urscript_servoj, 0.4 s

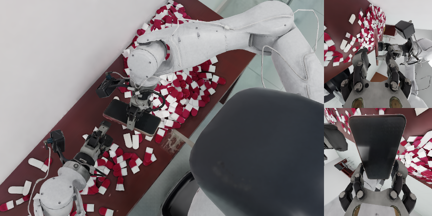R joints -6 -52 2 -90 26 30 64, 397 -48 175, -13 48 -87, 22 -84 -49, 83. L joints 56 -53 -55 -98 -25 25 -49, 434 41 220, 23 -86 -46, 11 -45 89, 46. Camera 170 105 1192, 18 -22 -96, -78 -63 0
servoj([-0.0978, -0.9156, 0.0270, -1.5659, 0.4571, 0.5271, 1.1228]) # right
rq_move(78) # right
servoj([0.9853, -0.9293, -0.9652, -1.7187, -0.4322, 0.4420, -0.8490]) # left
rq_move(157) # left

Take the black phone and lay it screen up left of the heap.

servoj([-0.0976, -0.9261, 0.0323, -1.5609, 0.4607, 0.5292, 1.1208]) # right
rq_move(110) # right
servoj([0.9913, -0.9349, -0.9687, -1.7203, -0.4296, 0.4445, -0.8440]) # left
rq_move(160) # left
